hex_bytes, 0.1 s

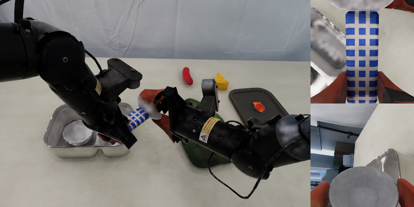R 2 334 326, -75 20 64, 30 95 6, 77. L -72 340 262, 22 95 20, 69 -1 -72, 33. Camera 485, 1 70 71, 100 -2 0

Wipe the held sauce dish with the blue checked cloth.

8008008008008008005897EE802826800800800CCD
